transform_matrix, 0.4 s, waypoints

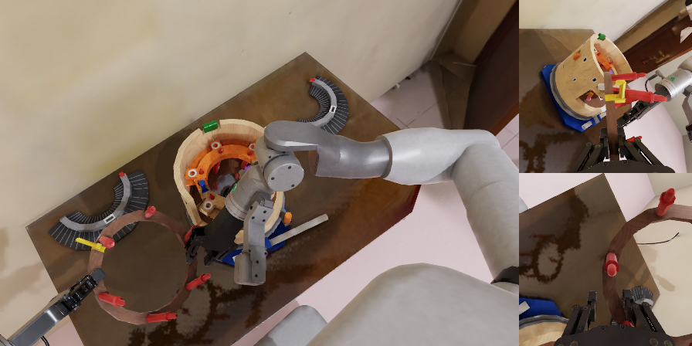R 352 7 217, 6 68 -73, 47 62 62, 32. L 411 155 297, 25 -92 -31, -49 -40 78, 11. Camera 130 48 901, 37 -31 -88, -65 -76 0
right matrix: -0.878 0.475 0.065 0.352 0.388 0.624 0.678 0.007 0.282 0.620 -0.732 0.217; gripper: 0.032
left matrix: 0.835 -0.489 0.252 0.411 0.044 -0.398 -0.916 0.155 0.548 0.777 -0.311 0.297; gripper: 0.011

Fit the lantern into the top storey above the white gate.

right matrix: -0.880 0.470 0.066 0.351 0.385 0.626 0.679 -0.002 0.278 0.623 -0.731 0.227; gripper: 0.034
left matrix: 0.835 -0.489 0.253 0.411 0.045 -0.398 -0.916 0.155 0.549 0.777 -0.310 0.297; gripper: 0.000
